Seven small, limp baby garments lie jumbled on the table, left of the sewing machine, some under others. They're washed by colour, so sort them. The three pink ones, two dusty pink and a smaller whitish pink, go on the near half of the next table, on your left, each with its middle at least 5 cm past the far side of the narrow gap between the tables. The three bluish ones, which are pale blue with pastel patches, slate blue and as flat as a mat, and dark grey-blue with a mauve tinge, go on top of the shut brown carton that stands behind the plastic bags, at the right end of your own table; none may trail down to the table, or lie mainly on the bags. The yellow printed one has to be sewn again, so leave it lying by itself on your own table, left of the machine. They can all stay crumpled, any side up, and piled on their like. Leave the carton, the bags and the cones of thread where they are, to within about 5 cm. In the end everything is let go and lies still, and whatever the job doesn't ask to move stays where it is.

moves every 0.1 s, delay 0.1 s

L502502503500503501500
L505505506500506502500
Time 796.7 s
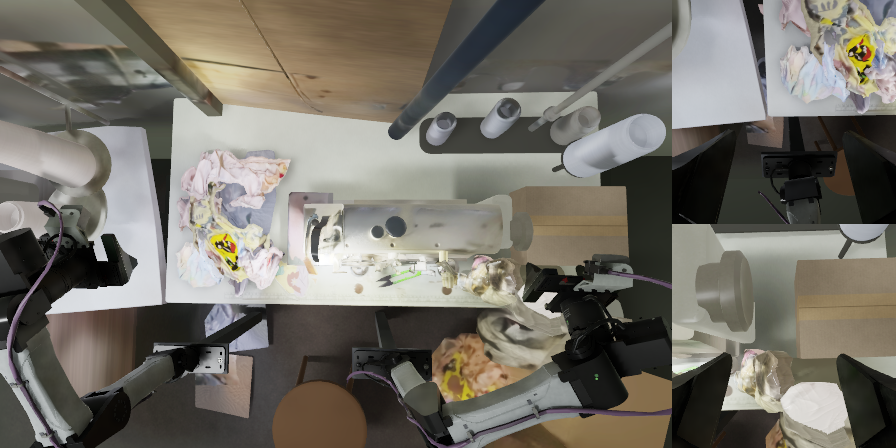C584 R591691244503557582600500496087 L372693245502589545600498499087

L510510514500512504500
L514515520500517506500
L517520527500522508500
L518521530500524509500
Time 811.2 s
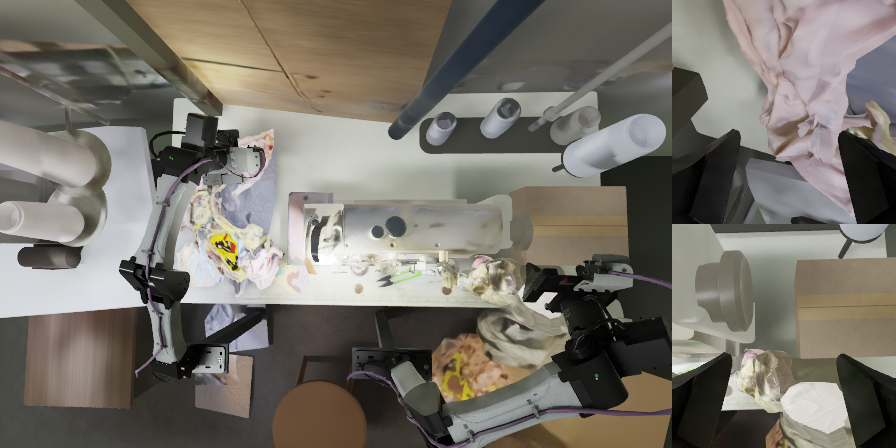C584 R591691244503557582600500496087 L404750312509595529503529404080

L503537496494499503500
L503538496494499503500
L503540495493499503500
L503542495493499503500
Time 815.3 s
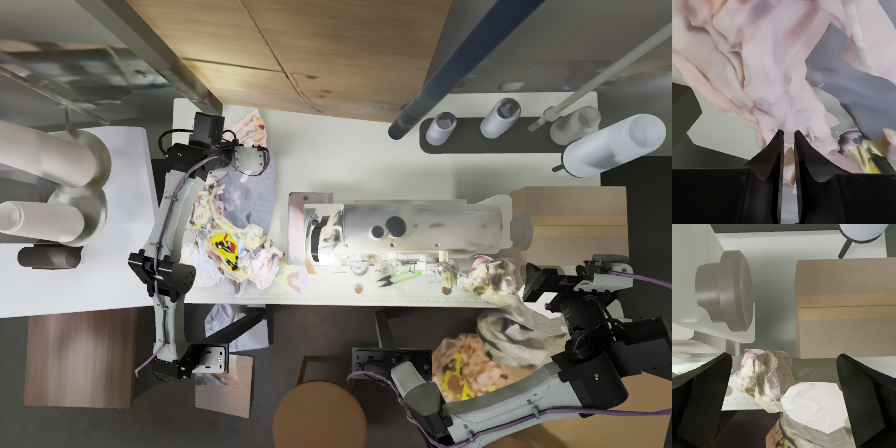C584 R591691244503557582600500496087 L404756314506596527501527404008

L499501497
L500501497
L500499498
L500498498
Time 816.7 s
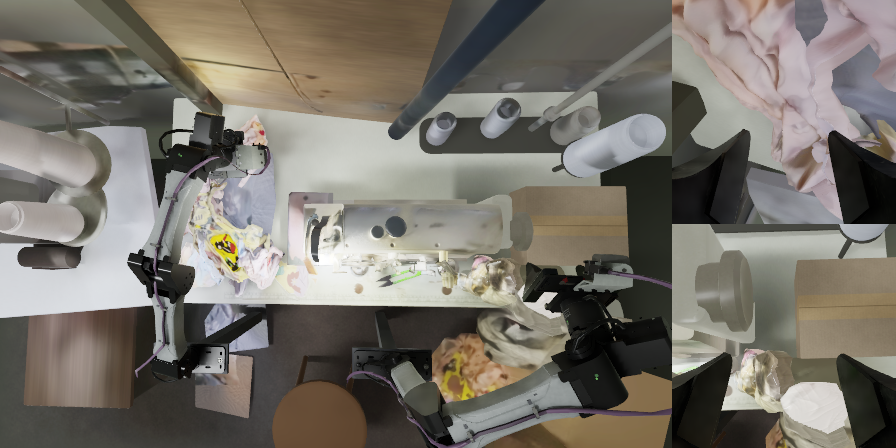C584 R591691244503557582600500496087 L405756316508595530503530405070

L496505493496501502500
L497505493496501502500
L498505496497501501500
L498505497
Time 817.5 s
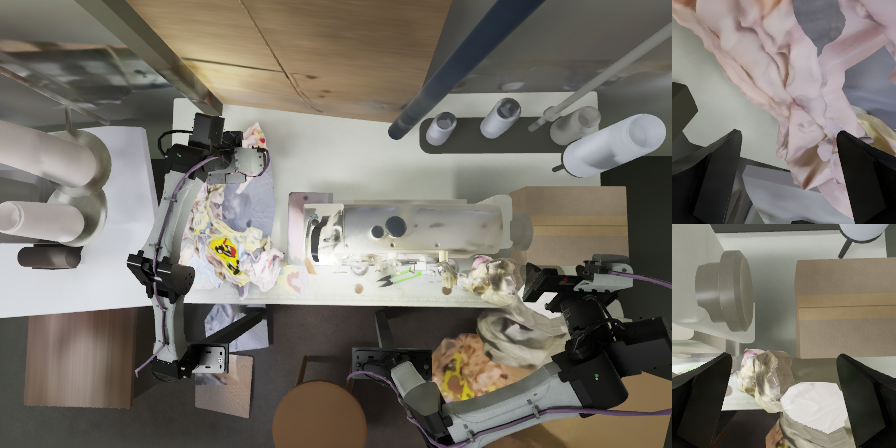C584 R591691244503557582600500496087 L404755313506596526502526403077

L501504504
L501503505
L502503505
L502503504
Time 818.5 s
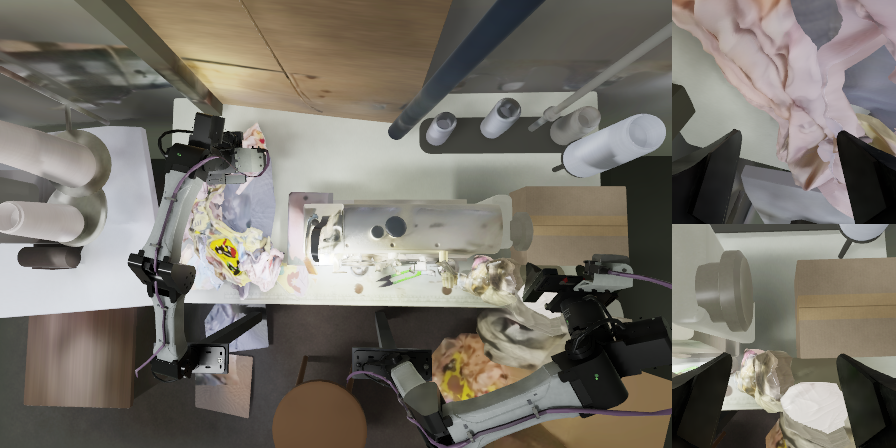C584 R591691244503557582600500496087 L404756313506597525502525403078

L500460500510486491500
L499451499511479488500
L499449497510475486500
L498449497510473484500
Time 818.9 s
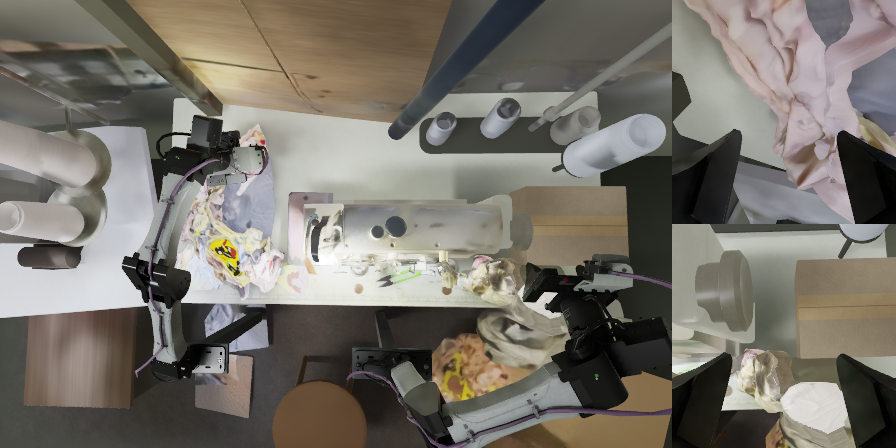C584 R591691244503557582600500496087 L404754312507595529513528405078

L498450498511472483500
L498451500511472483500
L497450505513471483500
L497450506514471483500
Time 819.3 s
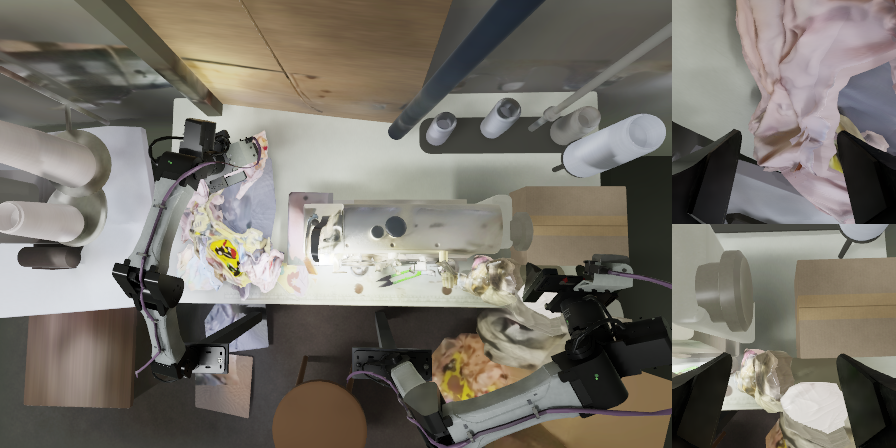C584 R591691244503557582600500496087 L403752307508595530539525411078

L498451505513471483500
L500451506514471483500
L500451507514471483500
L499452507514471483500
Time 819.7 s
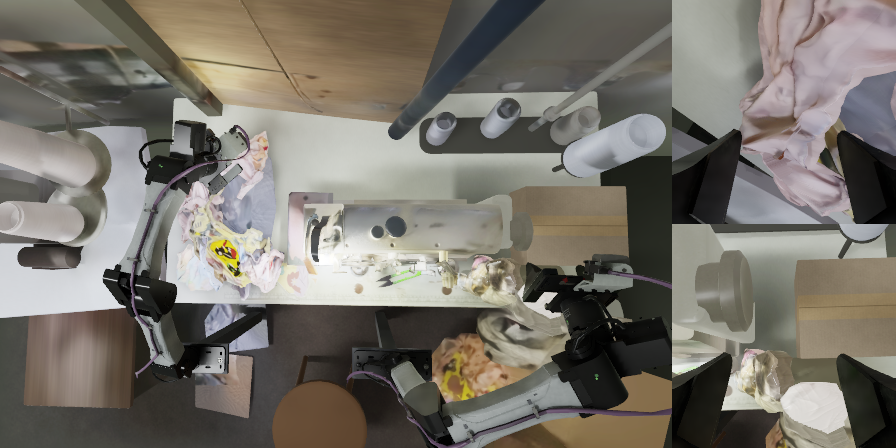C584 R591691244503557582600500496087 L401750305507594534563522426078

L498451508514471483500
L498451508515471483500
L498451509515471483500
L498451509516472484500
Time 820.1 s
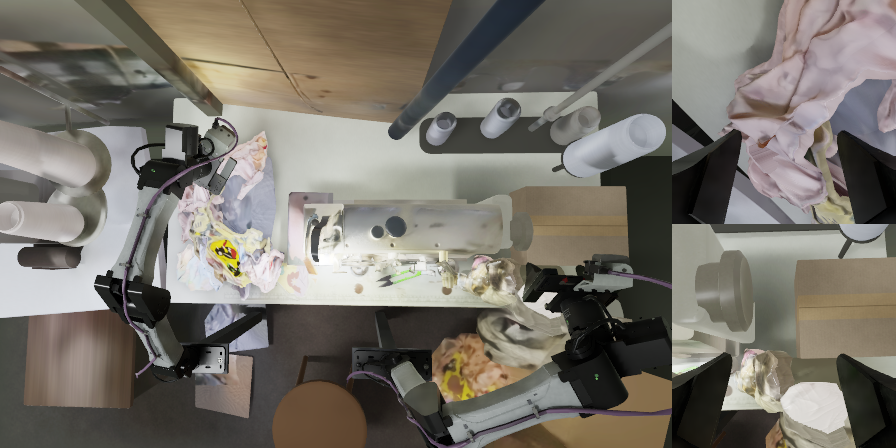C584 R591691244503557582600500496087 L399748302507593537583516446078

L498452511516475485500
L498452512516477487500
L498452515516482489500
L498453516516486491500
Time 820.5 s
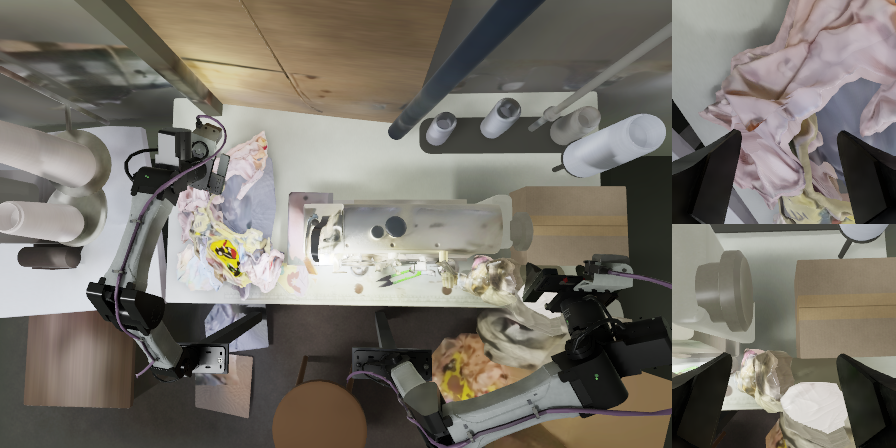C584 R591691244503557582600500496087 L399747300506592540594508466078

L498455516516488493500
L497456515515489494500
L496455515515490494500
L495454515515490494500
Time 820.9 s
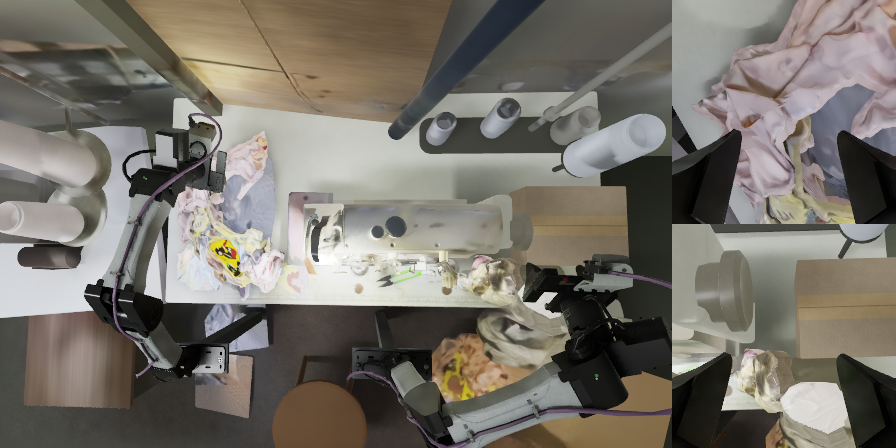C584 R591691244503557582600500496087 L400747300506591541597505475078

L495454514516490495500
L495454514516490495500
L496454515516492496500
L497454517516494496500
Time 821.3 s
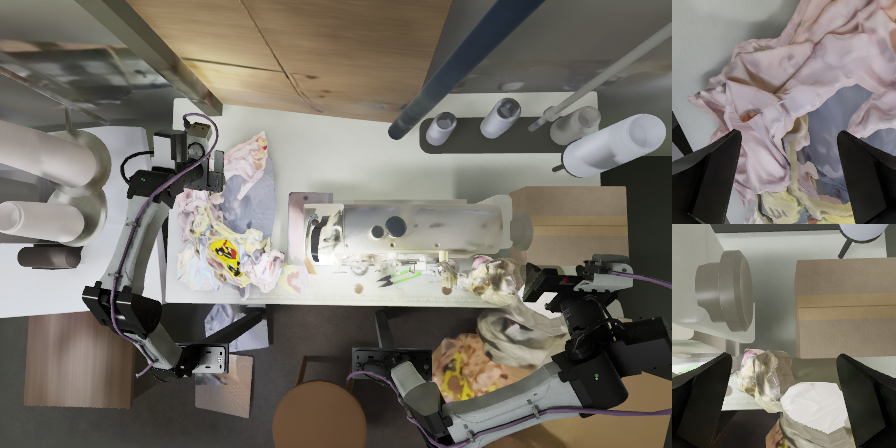C584 R591691244503557582600500496087 L399746299506591541598502481078

L497455517516496497500
L496456516515496497500
L496456516515496498500
L496459515514497498500
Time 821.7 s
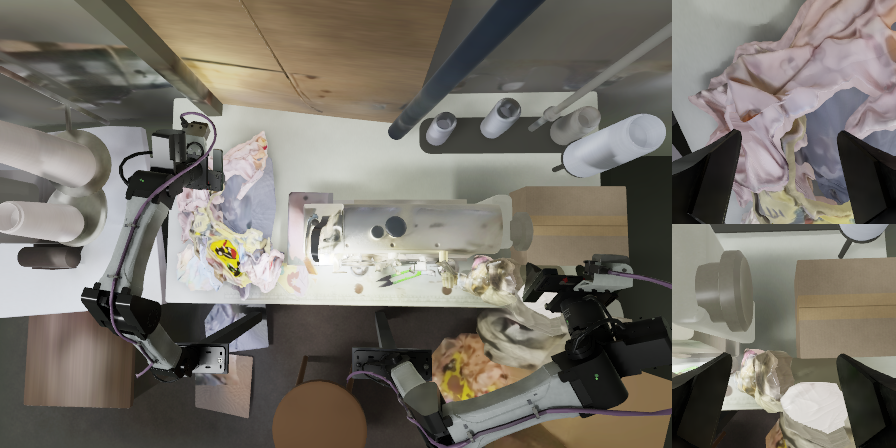C584 R591691244503557582600500496087 L399744300506590544599501483078

L498467512511498499500
L499479508508499500500
L499491505504499500500
L499498502
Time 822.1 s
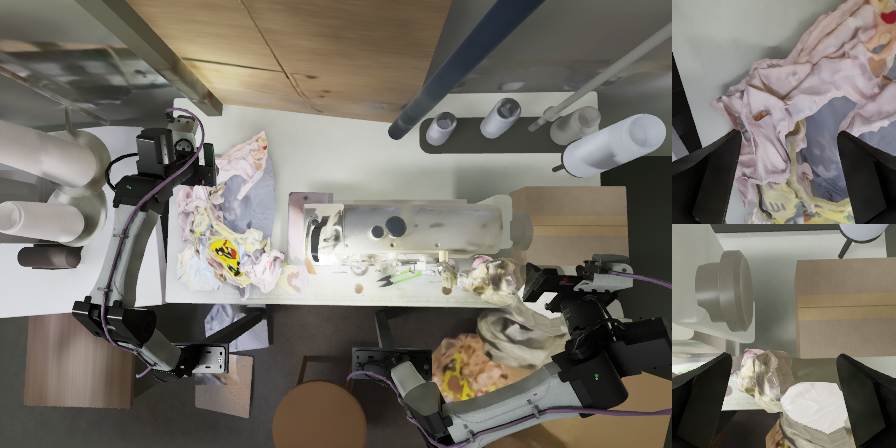C584 R591691244503557582600500496087 L399735303507584553599501486078

hold
hold
hold
L496510501498496500500
L492519502496491500500
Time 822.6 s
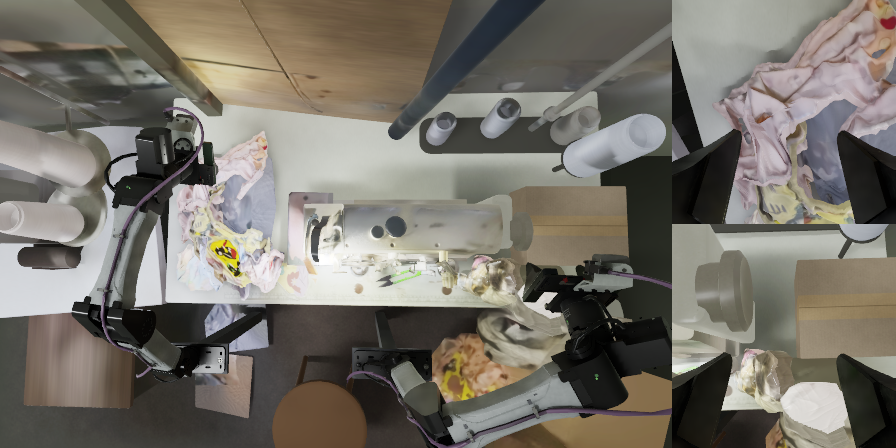C584 R591691244503557582600500496087 L398735303506584554599502486078

L487532504493484500500
L484545505491479500500
L488545504491483500500
L490548504491485500500
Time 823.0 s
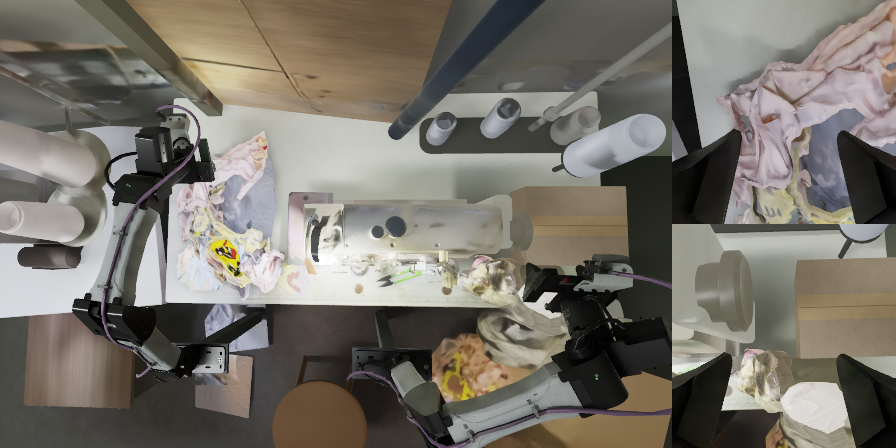C584 R591691244503557582600500496087 L395739304499585553600501500078

L492543504493487500500
L493537504494489500500
L495537502495492500500
L496537500495495500500
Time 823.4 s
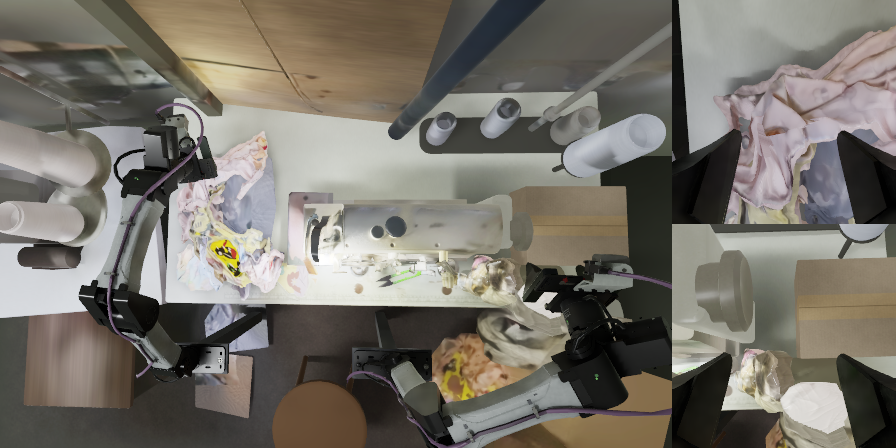C584 R591691244503557582600500496087 L393746305494587549599500513078

L498532499495497501500
L498536497494499501500
L498538496494499501500
L499540495493500501500
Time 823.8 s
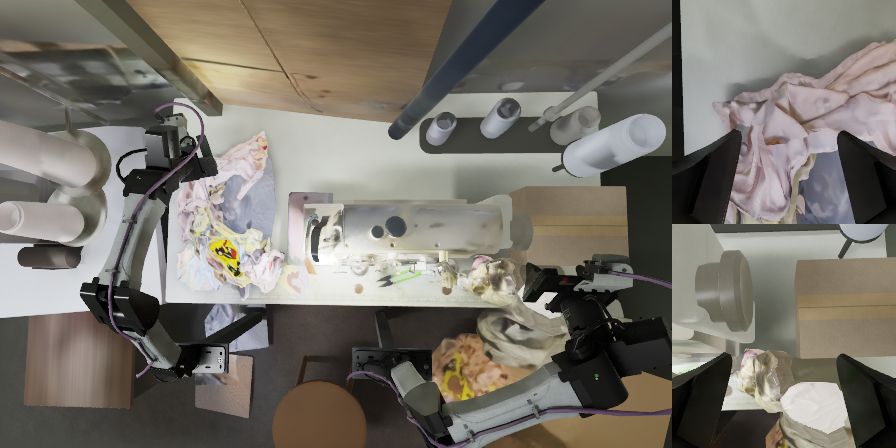C584 R591691244503557582600500496087 L392748307493586550599499515078

L499538494493500501500
L498536495493500501500
L498536494493500501500
L499538494493500501500
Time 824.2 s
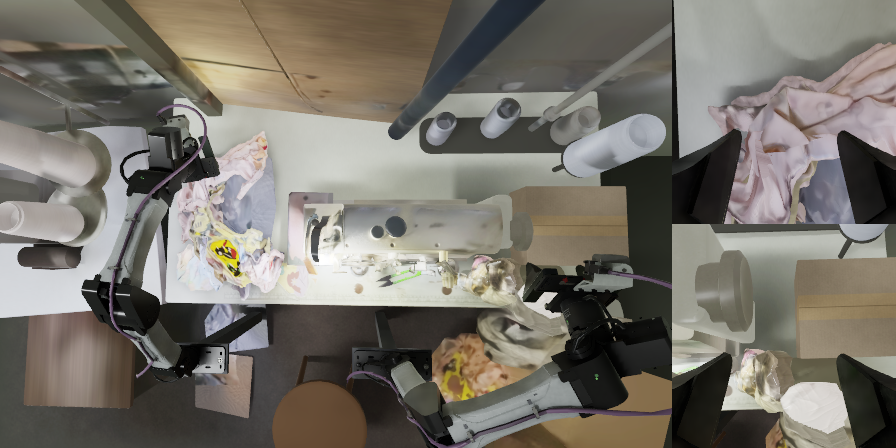C584 R591691244503557582600500496087 L392750307493586550599499516078

L499539493493500501500
L499537492493500501500
L499533493493500501500
L499530493493500501500
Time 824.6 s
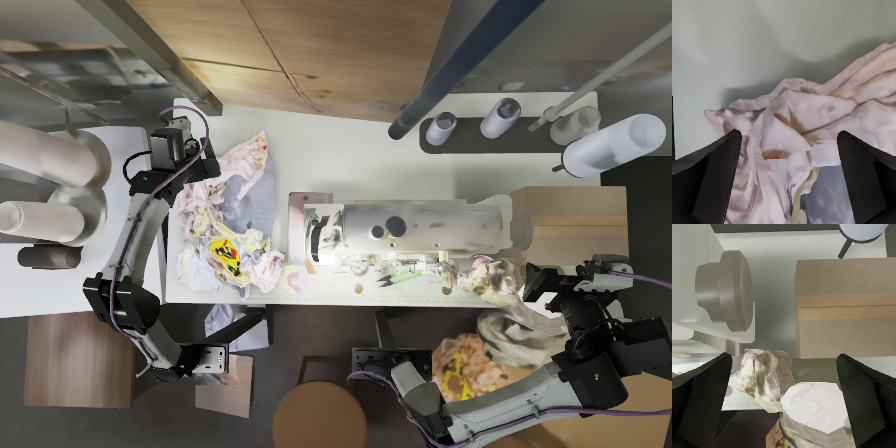C584 R591691244503557582600500496087 L392753307493586550599499516078

L499529493493500501500
L499529493493500501500
L499529493493500501500
L499526493493500501500
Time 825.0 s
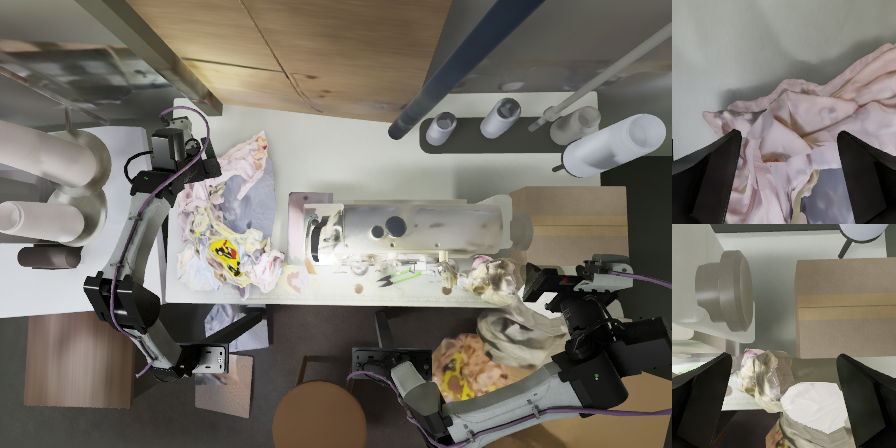C584 R591691244503557582600500496087 L392755307493587549599500516078

L499517494495500501500
L499512495496500501500
L499512495496500501500
L499511495497500501500
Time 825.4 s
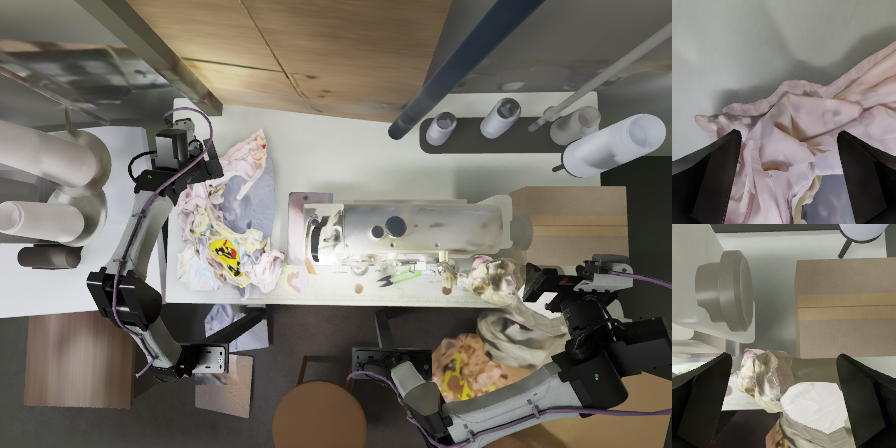C584 R591691244503557582600500496087 L392757306492588548599500516078

L499510495497500501500
L499508495497500501500
L499508495497500501500
L499508496
L499508495
L499508495
L499508495
L499508495
L499508496
L499508496
L499508496
L499511496
L499514496
L499517497
L499519497
L499520497
L499520497497500501460
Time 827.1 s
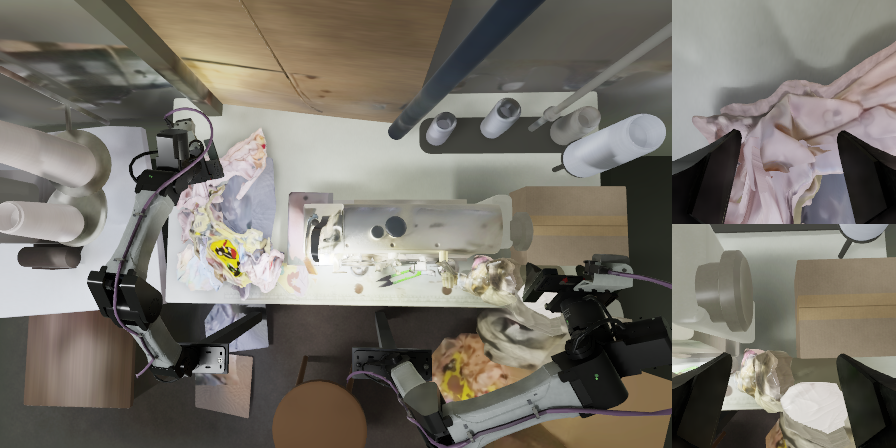C584 R591691244503557582600500496087 L392758306493588547599500516078

L499520497497500501460
L495519496497499503460
L492515496497499503460
L492515496497499503462
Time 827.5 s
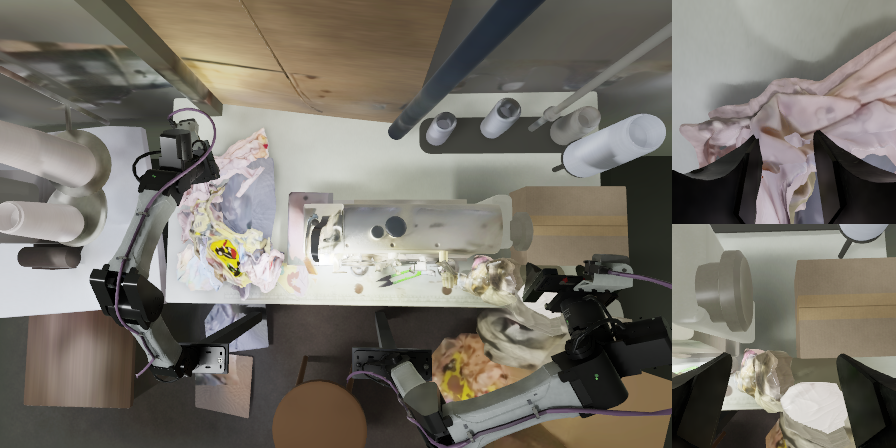C584 R591691244503557582600500496087 L394759307494588548599498515036

L493515496497499503468
L494515496497499503471
L495515496497500502473
L496515496497500502475
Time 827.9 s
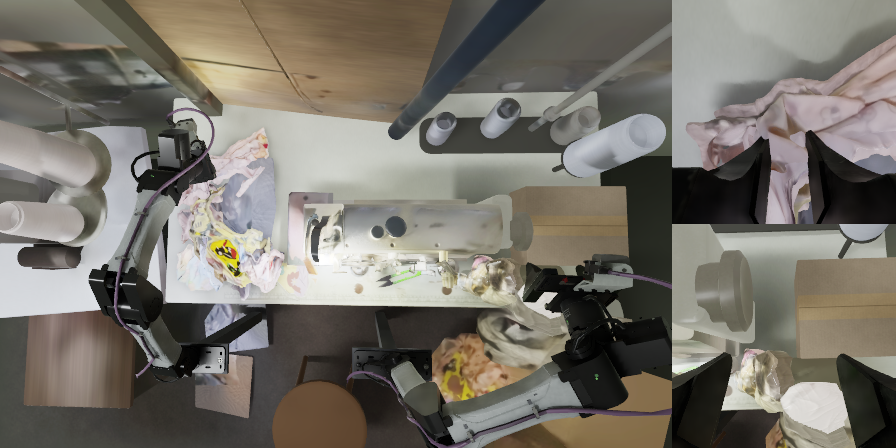C584 R591691244504557582600500496087 L393759307494588547599498516026

L496515496497500503476
L497515496497500502477
L497515496497500502477
L497515496497500502478
L497515496497500502490
L497515496497500503490
L497515496497500502490
L497515496497500502490
L497515496497500502490
L497515496497500502490
L497515496497500502490
L497515496497500502490
L497515496497500502490
L497515496497500502490
L497515496497500502490
L497515496497500502490
L497515496497500502490
L497507496498500503490
L497499497498500503490
L497491497498500503490
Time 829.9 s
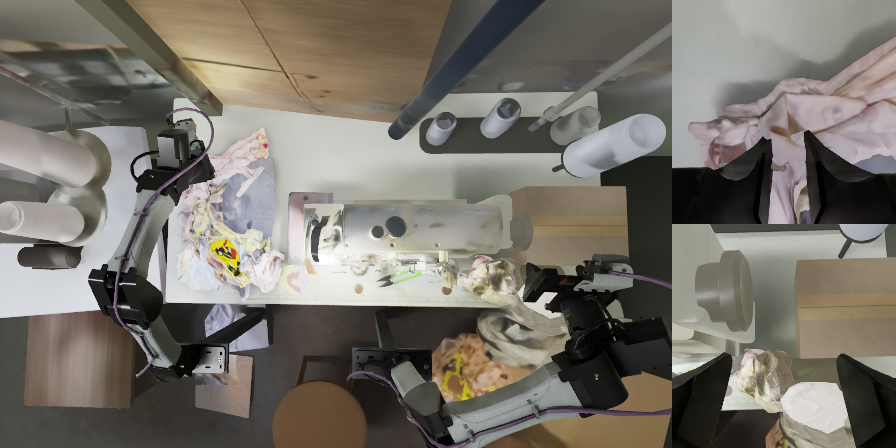C584 R591691244504557582600500496087 L393759307494588547599498516023

L498483497
L498476497499500503490
L498470498
L498472498
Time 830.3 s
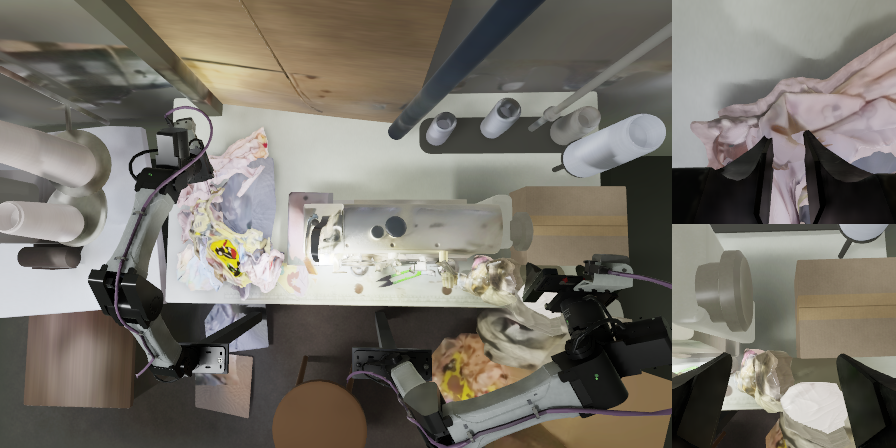C584 R591691244504557582600500496087 L393758306494589546599499516021

L498476499501500502481
L499481498501500502488
L500482498501500501491
L500482499501500501491
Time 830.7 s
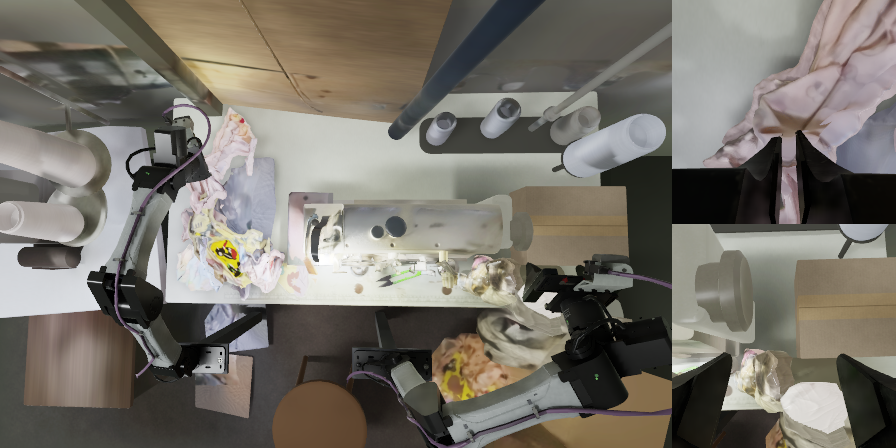C584 R591691244504557582600500496087 L392756306493589546599500516010

L500482499502500501491
L500483500
L501485500
L502485501
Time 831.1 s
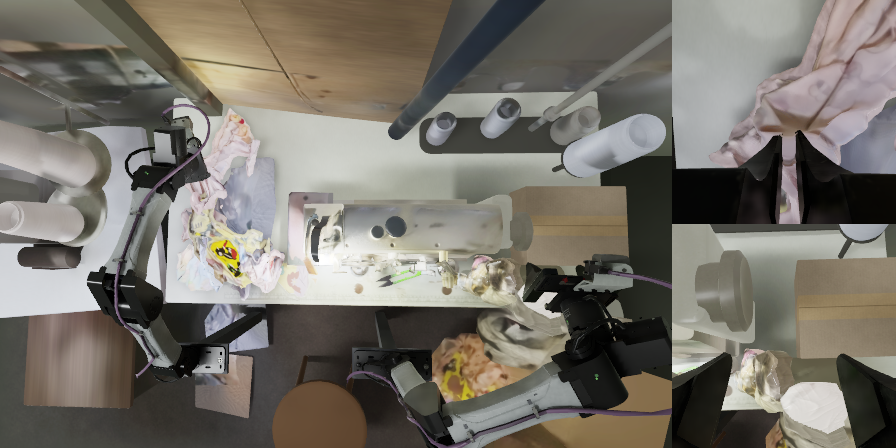C584 R591691244504557582600500496087 L391755306491589544599502517009

L503485502503501499492
L503485503503501499492
L502486503503501499492
L502488503503501499492
